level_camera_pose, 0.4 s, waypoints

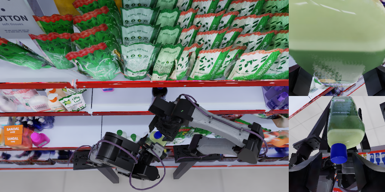R 57 1021 297, -21 97 9, 83 23 -52, 58. L 47 1160 302, 48 15 86, 83 23 -51, 83. Camera 1178, 0 91 42, 100 0 0
R514755324479597509583523448058 L512790326548515586583523449083

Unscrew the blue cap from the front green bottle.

R515756323480598508583521448053 L512790326548515586583523449042
